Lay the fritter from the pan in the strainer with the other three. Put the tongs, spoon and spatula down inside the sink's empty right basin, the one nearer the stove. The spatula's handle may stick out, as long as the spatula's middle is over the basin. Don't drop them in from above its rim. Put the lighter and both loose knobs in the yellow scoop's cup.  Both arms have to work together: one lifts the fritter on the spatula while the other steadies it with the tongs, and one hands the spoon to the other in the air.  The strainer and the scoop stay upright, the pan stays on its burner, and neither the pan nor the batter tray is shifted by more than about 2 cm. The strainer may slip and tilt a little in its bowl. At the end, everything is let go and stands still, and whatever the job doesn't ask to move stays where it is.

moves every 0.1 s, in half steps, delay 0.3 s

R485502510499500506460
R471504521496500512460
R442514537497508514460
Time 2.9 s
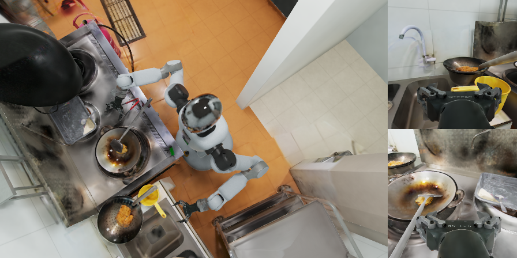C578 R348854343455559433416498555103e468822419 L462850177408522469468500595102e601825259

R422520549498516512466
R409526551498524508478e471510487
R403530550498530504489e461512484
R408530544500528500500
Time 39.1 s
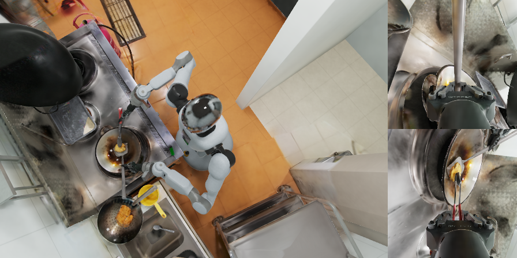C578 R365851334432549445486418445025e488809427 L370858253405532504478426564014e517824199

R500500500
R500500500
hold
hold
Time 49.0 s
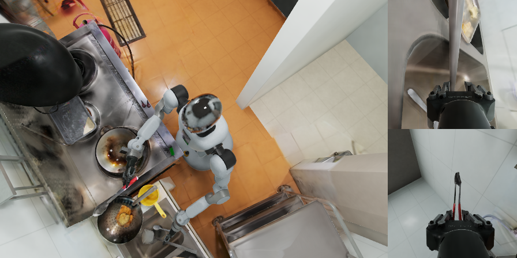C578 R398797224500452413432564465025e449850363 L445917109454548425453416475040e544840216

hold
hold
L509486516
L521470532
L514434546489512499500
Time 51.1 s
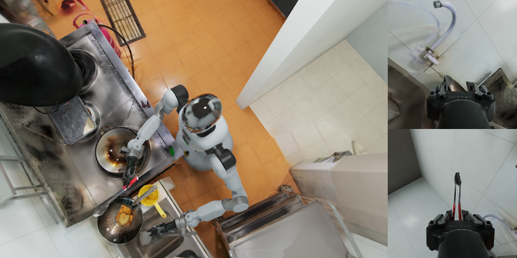C578 R399797224500451413432564464025e448849362 L423850149404489473489427567049e570825207

L472408594503524533500
L470412598504524531500
L470412599505526530500e463534523
L470414599506530526500e458532519
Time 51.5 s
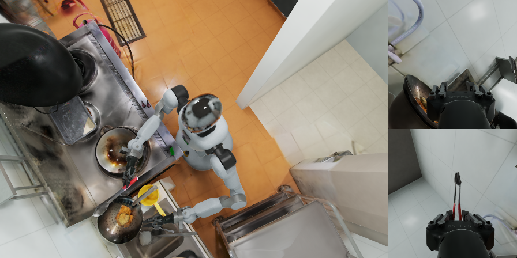C578 R399797224500451413432564464025e448849362 L418832168406466490519428567049e567830210

L470412595507530524500
L465412595509534521500
L462416600512540516500
L462418596512542511500
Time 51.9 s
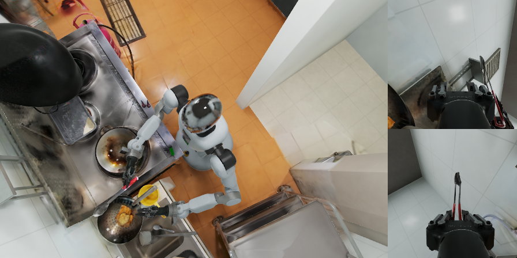C578 R399797224500451413432564464026e448849362 L411815189414449506545431557049e559835213

L463422594512542507500
L470442573511532506500e449510502
L480458550507522504500e460510506
L489484521504510502500
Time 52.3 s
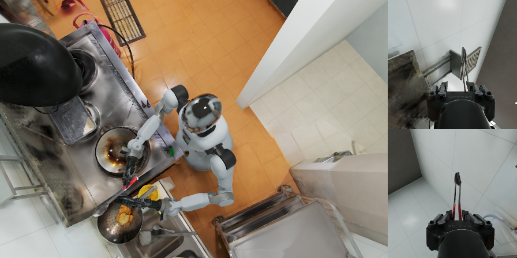C578 R399797224500451413432564464026e448849362 L403799208424441525564431534049e549836212

L496494503
L499504497
L499502497
hold
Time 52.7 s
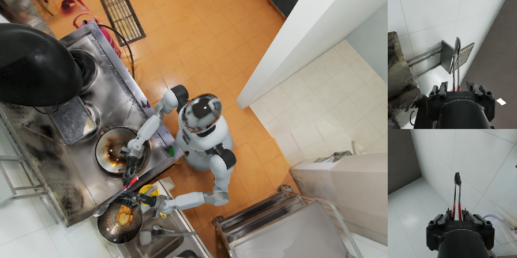C578 R399797224500451413432564464026e448849362 L401793215428438530569432525049e543838212

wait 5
L487490507
L475482514500498500500
L467472519
Re484492514 L466468521
Re480492516 L470468518499500502460
L474474515499500502460
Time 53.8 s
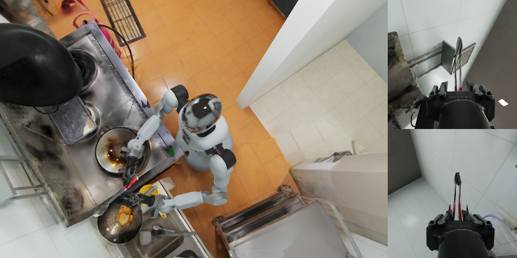C578 R399797224500451413432564464026e448849363 L396791217427439529568431526049e540838212

L485486510500500500462
L495494504500500500478
R505502498 L499496502500500500478
R505502498 L499496502500500500478
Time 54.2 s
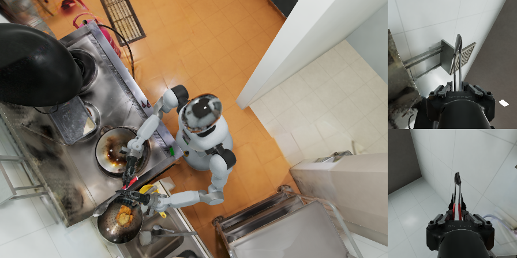C578 R398797224500451413431564465026e446849364 L391787219427438530568432526024e535838213

R505502498500500500526
R507504499500500500526
R506514519500500500523e493492530
R496522541501500498508e500490547 L501496503
R498544572505502503500 L518512492
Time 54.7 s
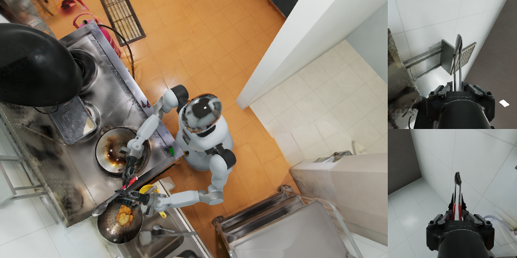C578 R399797224500451413431563464043e446848366 L391787219427439529568431526024e535838213

R501552596508506506500 L534526482
R501562612513512509488 L545542440489492494490
R506560616516512513488 L550544407478486490490
R508558616518512514491 L551540380473480488490
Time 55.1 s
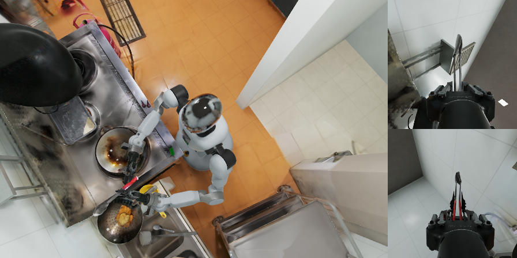C578 R400804237500453412430563466050e449845378 L394788218428438530569432526024e538837211

R507556615518512514500 L547538378471480487490e555466470
R510558617518512514500e556438603 L544540379472480485490e547468475
R508560616518512514500e559434593 L545542374474478486490
R507558615518512512500 L538554378475474482490
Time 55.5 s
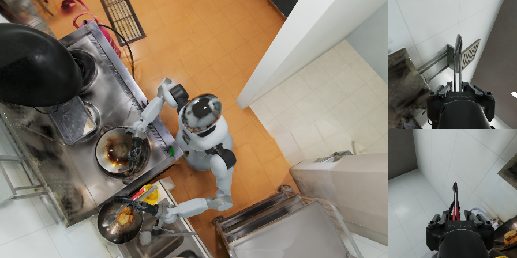C578 R401815260497463407422559479039e457836400 L404796198420450532560434546024e549831205

R507558615520512513500 L532562377480472478490
R508558617522510514500 L526572383484470475490
R506560616524508515500 L523574385485468474490
R504560616526506514500 L517584391488466471490
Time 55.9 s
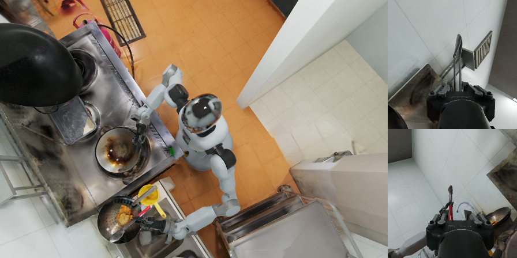C578 R403826283493474404415552492039e467822418 L412805174409466525542438566024e558824200

R503562617528506515500e548426542 L515586392488464471490e520498506
R503560617530506516500e548430533 L509590398491464470490e510506510
R498558619531506514500 L505590401495462470490
R499558620534502513500 L503596406495462470490
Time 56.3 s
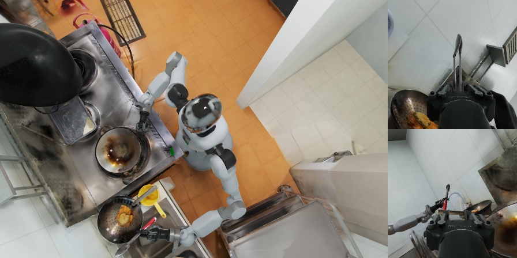C578 R406838306492490401410543503039e475806429 L415822152401487504511440579024e564820199

R497560621535500514500 L501598414495464470490
R497558621540498515500 L500606423499466468490
R495556620542498515500 L504608429500470466490
R495554620543496514500e523454508 L504618446501476464490
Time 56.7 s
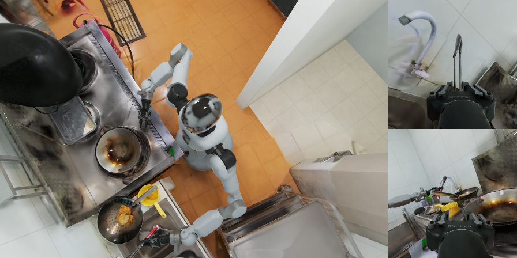C578 R407849329491512401406532513039e483793434 L415841132403509477476444580024e563822200

R495554620544494515500e520460504 L507626456504480463490e452522506
R492552621544494515500 L509632482506490463490e454520505
R493550619544494515500 L513632500511498463490
R496550614544494515500 L519628524514508465490
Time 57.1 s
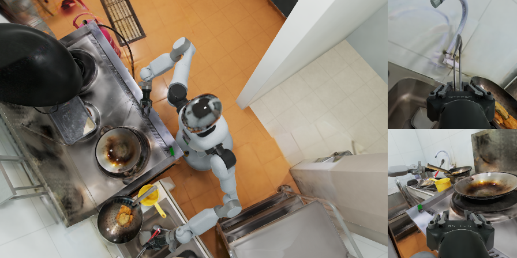C578 R407861353492541409403517516039e487783437 L416865120415533459448454572024e556824200

R494546608543494514500 L519626540517514468490
R495532581531496510500 L520624547518518471490
R494522558521498507500 L519622549518518471490
R496510529510498503500 L513608532512512477490
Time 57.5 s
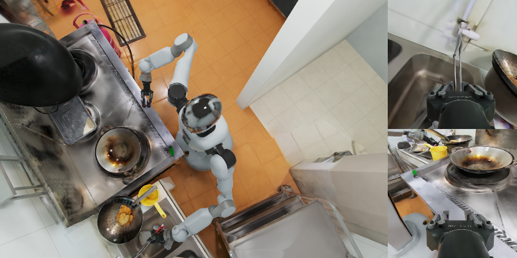C578 R407871375491567426401503514039e490776437 L418891125424556468441462571024e547826199

R497500510e508512498 L504596518508506484490
Re509514496 L495584504505502491490
R492496498 L492572494
R494498499 L494562490
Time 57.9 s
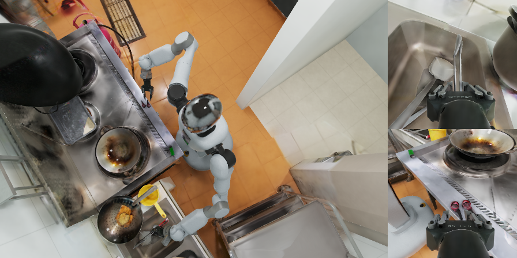C578 R407874383492574433401500512039e491773437 L418912134431570481443464574024e537826199

R494498499 L497556489e437494503
R496498500 L502534492502498496540e462492498
R496498500 L510514494502498496540
L509502496501500498540
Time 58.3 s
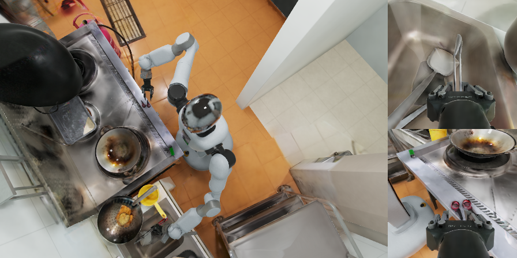C578 R407874383491574433401499513039e491775437 L415924133431570482444464574024e527827200

L506502497500500500540
L504502497500500500539
L504502497500500500528
L503500499500500500513
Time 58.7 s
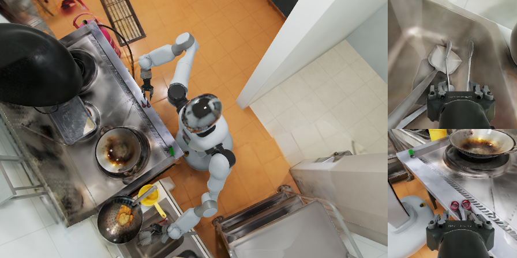C578 R406874383491573433401499513039e491775437 L415926133432571482443464574072e523826200

hold
hold
hold
hold
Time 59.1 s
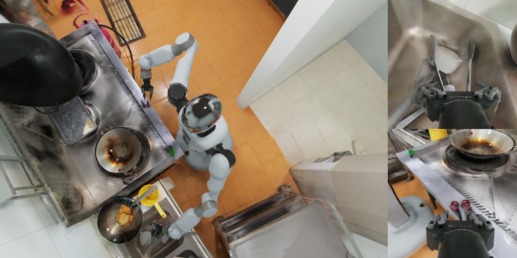C578 R406874383491573433401499513039e491775437 L416926132432571482443464574100e524826200

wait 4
R503516490 L508478502
R507532479 L518458505
R512542470 L526418511499504502500
R511542467 L524388524499508506500
R507528465 L503370538493524512500
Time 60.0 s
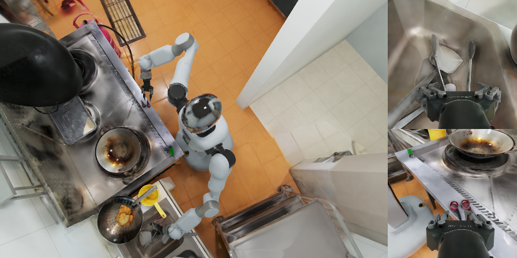C578 R406877381490574433401498513039e491776437 L419923132433572482442465573100e531825198

R503516465 L483370552492540516500
R502506476500500500462 L473384558492546519460e539440462
R505504491500500500462 L474398552491546518460e520442463
R505504498500500500473 L477406560489548517460
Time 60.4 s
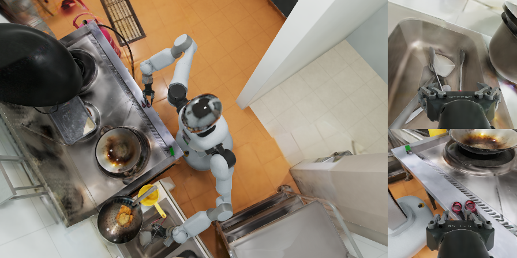C578 R407882375490573433401498513039e489778437 L422899138426567490456463582100e547819194

R506504501501500498474 L479408566491548518474
R506480501501500498474 L489420585491548513486
R506456501 L497428598493546510494
R508442464500488513490 L506442621494546506500
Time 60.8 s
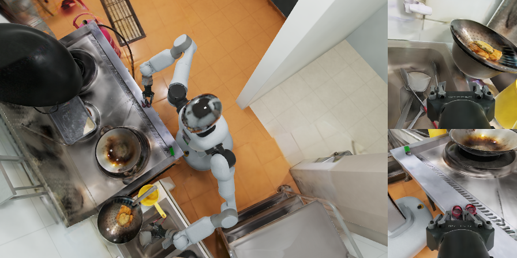C578 R406882374490573433401498513028e489778437 L418880151419557513491466594052e552809188

R513444425498476524490 L510452626494542503500
R520468386495466534490 L518464632496538500500
R521494371496462541490e508536493 L521470634496536500500
R530506359494460540490e498550492 L525480636495534497500
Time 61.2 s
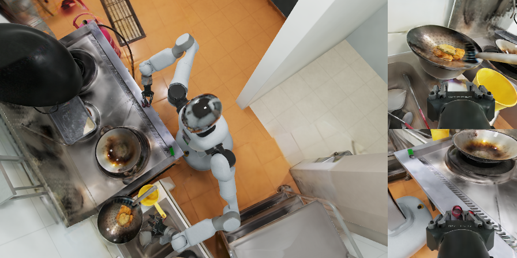C578 R408873367489573432401490505028e492778437 L419868173424555535522471593047e554803185

R526504358493460542490 L528488638496532495500
R524500361493458544490 L532492640497530494500
R523496360492456545490 L536494637497530494500
R520494370492456548490 L535496634496530498500
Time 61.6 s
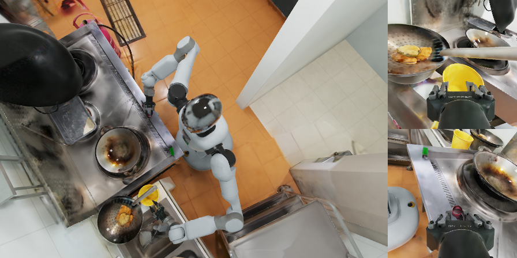C578 R412874342486569429411460479028e491785435 L424864199435558549542474587047e558800184

R519492376492456548490 L538498633496530498500
R515490383492456548490 L542502634496532500500
R512486388494456549490 L541502635495534502500
R510486392494458549490 L546506635495534504500
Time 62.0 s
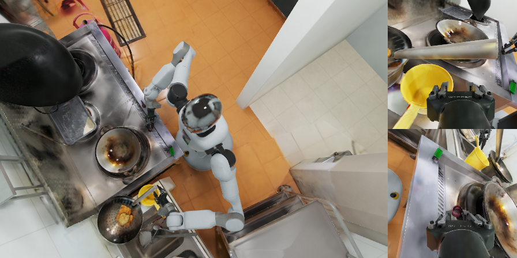C578 R415874317487562422441432456028e483795434 L432864225448562559558475577047e558800184

R511484395492458548490 L549510633496536507500
R509486398491458550490 L555518627495538513500
R506488404493458551490 L560524625495540518500
R506488408494458549490e422542463 L563530615496540520500
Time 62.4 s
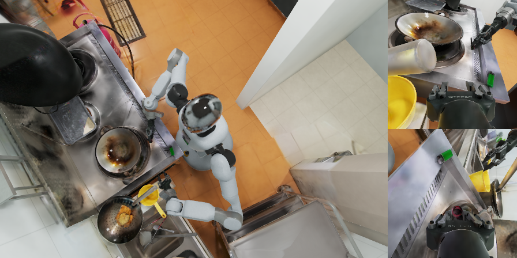C578 R418872296490555417485417447028e472807429 L440866250461564567575480563047e557802185

R503484409494458549490e414536461 L561528610496538520500
R503486413494458549490 L548522585497528514500
R504486412494458549490 L534512564499520511500
R502488412494460549490 L513506530499510506500
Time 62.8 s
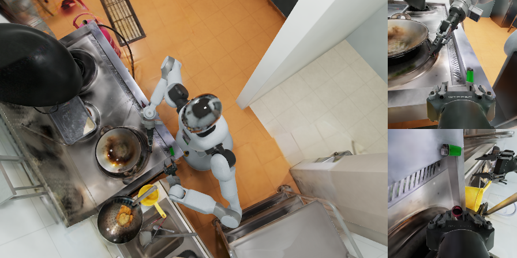C578 R419870278497549413533418453028e459817421 L453872273472563573592495540047e556805186

R501484410494458549490e412524439 L507502513
R502486411494458549490e406514434
R499488413495458552490
R500490411496456550490
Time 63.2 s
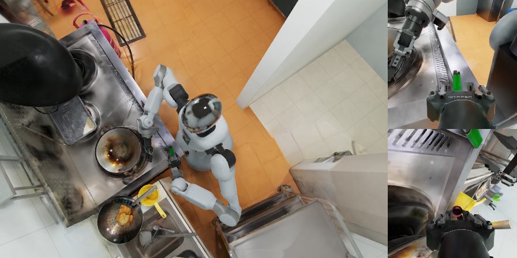C578 R420868261507546412572436472028e444824410 L457874281475562575595499532047e555807187

R502488408497456548490
R497490408498456546490e407490403
R500494407501456546490e404478396
R494500406504454548490
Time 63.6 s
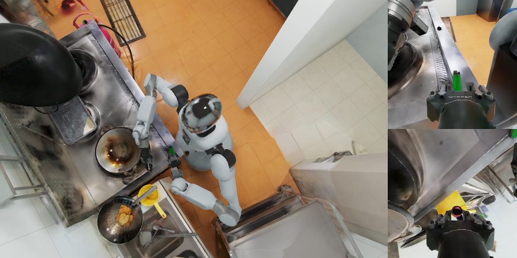C578 R420867244517548414595468500028e426826394 L457874281475562575595499532047e555807187

R498500402508452545490
R491514402520454535490
R487526405532458526490
R485524426529470518490e436408348
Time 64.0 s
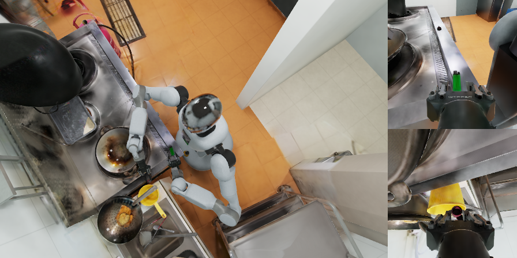C578 R420867226527558423594499533028e409820370 L457874281475562575595499532047e555807187

R485518447523482512490e456410383
R483518482513492509490
R492508494505498503490
R499506502
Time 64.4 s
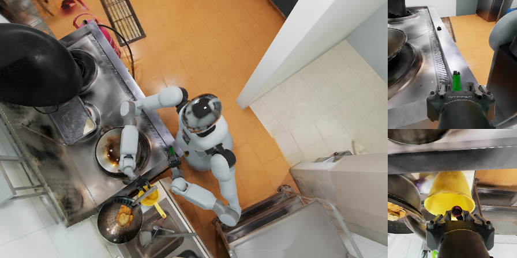C578 R418871211534575443584503554028e398810345 L457874281475562575595499532047e555807187

hold
hold
hold
hold
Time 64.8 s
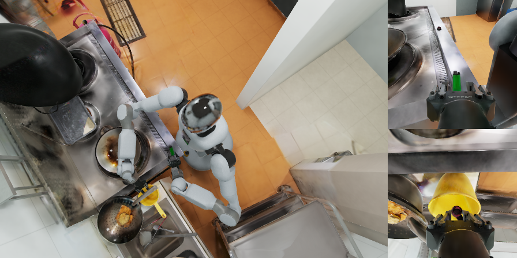C578 R417872210534576445584503555028e396805339 L457874281475562575595499532047e555808187

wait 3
R501524489503502504490 L497510510
R504546480504506505490 L495520518
R512570470508510506490 L494528524
R511584467511512506490e517506443 L494532524
R513574468509510505490e513498446 L494530524501500498460
R502560476507508508490 L494526520501500498460
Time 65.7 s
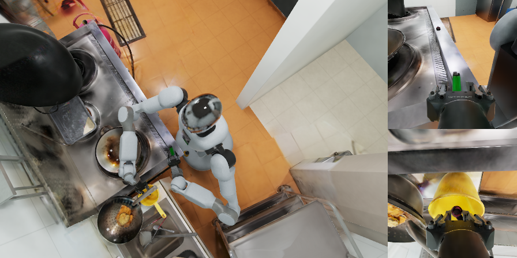C578 R417879206529579446586504551028e398807334 L456877284476562575595500531047e553810188

R500548479506506506490 L495516509500500500465
R505548482505506503490 L500510500500500500477
R502530492504504502514 L503510495498498499477
R502512501502502501509e496488491 L503510495499498497477
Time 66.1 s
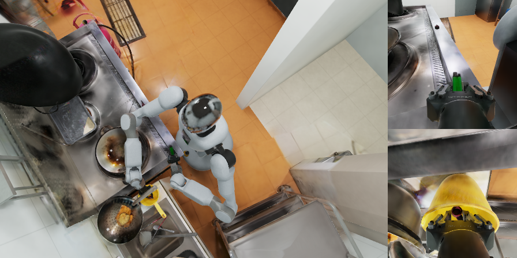C578 R420891200523582448589505546028e401808326 L455880289476561576595500530024e551814190

R498480512498498499507e480472512 L503486495
R490456522495492497500 L503460495
R487428534492488494500 L487438461501494494490
R486410543489488492500 L470428429506488489490
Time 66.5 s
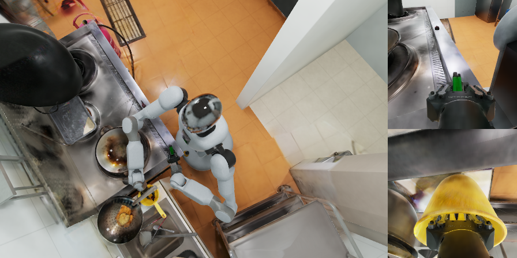C578 R421894199522583449589504545036e401807325 L455880289476561576595499531024e551813190

R478398545483500489500 L453456389508480486490
R473402547481514485500e470474602 L449484375509476482490e510486494
R466430538480536482510e490504608 L446500363509474480490e502494496
R459456530481550481510 L446498364511472479490
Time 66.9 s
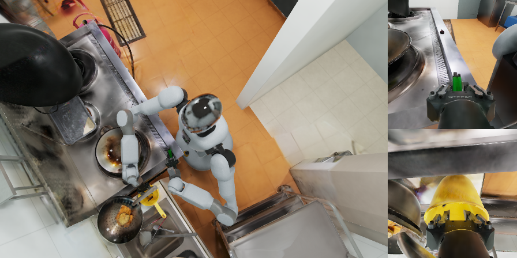C578 R417877207530577444587502550036e396802336 L451868278476559577593490536024e551809187

R468472530481556476507 L444498363511472479490
R467474528481558476500 L445498362509474480490
R467472528481558476500e536548576 L444496363508476481490
R468472526481558476500e537542563 L443496365507476483490
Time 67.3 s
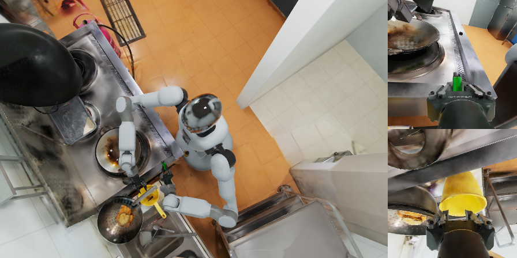C578 R408866213517565426598494518044e396805356 L441867252471556578582473550024e550807186

R464474533482558474500 L439496368501476485490
R468474535481556472500 L436494369496478486490
R465476545483556468500 L432496385478488495490
R465478552485554465500 L428498398461496502490
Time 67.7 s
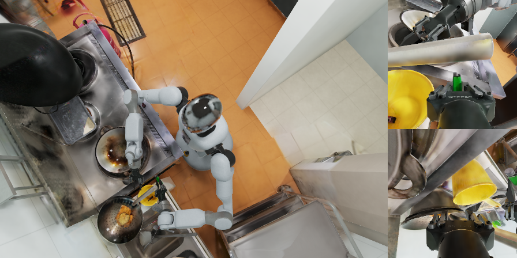C578 R400861218493553415595477477044e404815369 L430866226467557575570461560024e541805184

R467482562487550461500 L442494439463502505490e458460485
R468484569488550459500 L457494466471504507490e475464487
R467488580488546455500 L485500485485504503490
R471488584487542452500 L496498495
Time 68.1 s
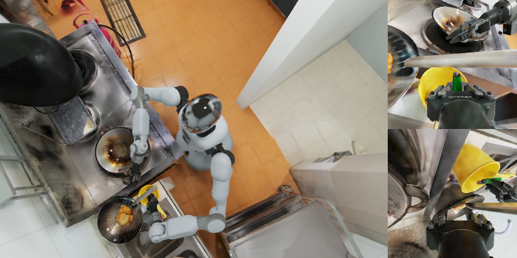C578 R393856227472549417570451448044e412823378 L416865207464571560567475570024e532801182

R464492597490540451500
R471492600490538447500
R469496608488534446500e540474583 Le501484494
R470498611488532446500e541464588 Le501480494
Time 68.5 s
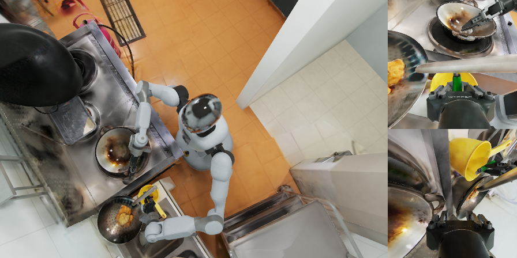C578 R387854243465554423529428437044e420823390 L415865206464575556568481570024e529797181

R470504620489530444500 L501500494
R472502621487526443500
R473508631489524444500
R472514637492526443500
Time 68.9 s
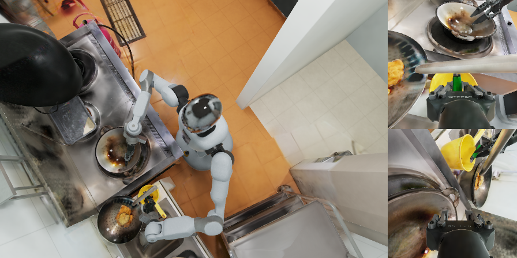C578 R382854264473560425481420443044e427815406 L415865206464575556569481570024e529796180

R476518642493526444500
R480522644495526445500 Le501482494
R490528646498526449500e552428551 Le499480493
R495528645499526452500e579494538
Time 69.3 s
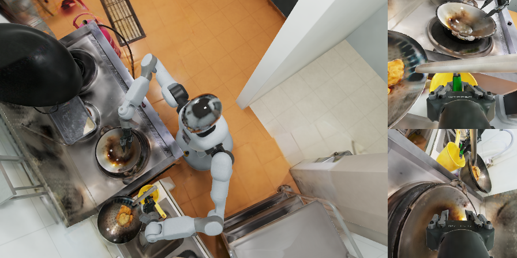C578 R378854289487561422440432457044e434799422 L415866206464575556569481570024e529795180

R506528642499528454500
R507526640501528460500
R516526636505526466500
R520526636507526470500
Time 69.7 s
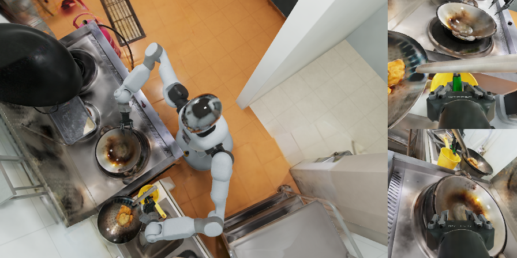C578 R378858317496562422414458472044e446789431 L415865205464575556569481570024e529793179

R532526631510524476500
R538530629515522481500 Le500484496
R544530626517520482500 Le500482496
R545530624516520483500
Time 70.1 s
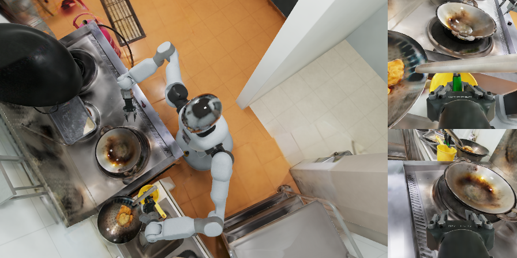C578 R382863343497566425403479486044e464792435 L415865206464575556569481570024e529793179

R546530622516520483500
R545530619516518483500
R532522592513514489500
R523516567509510491500
